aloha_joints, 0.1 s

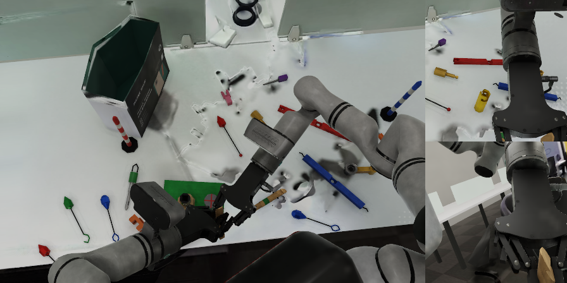R joints 31 100 -106 -43 -63 -97 80, 229 -49 190, -29 92 -27, 94 21 -29, 30. L joints -29 -100 111 108 102 71 -161, 237 -45 219, -3 -77 -64, -94 -20 29, 15. Camera 124 49 1017, 30 -20 -93, -57 -82 0
[-0.504, -1.752, 1.931, 1.883, 1.777, 1.243, -2.807, 0.24, 0.537, 1.742, -1.853, -0.750, -1.105, -1.693, 1.388, 0.47]

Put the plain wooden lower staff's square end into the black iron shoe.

[-0.504, -1.752, 1.931, 1.883, 1.777, 1.243, -2.807, 0.00, 0.524, 1.754, -1.860, -0.780, -1.113, -1.670, 1.404, 0.48]
